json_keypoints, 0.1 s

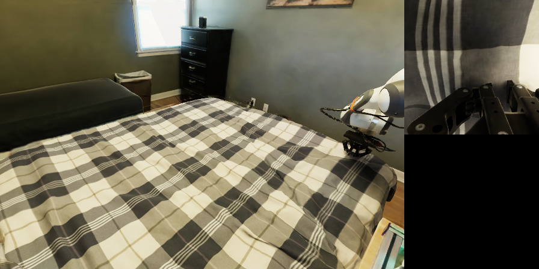R 318 -655 85, 1 0 -100, 100 0 1, 18. Camera 189 540 721, 65 -56 -52, -63 -77 4
{"arm": {"points": [316.5, -655.6, 205.1, 298.5, -655.0, 85.0, 336.9, -655.1, 85.3]}}

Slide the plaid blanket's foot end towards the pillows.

{"arm": {"points": [316.2, -646.4, 202.3, 306.6, -645.1, 82.2, 326.6, -645.2, 82.3]}}
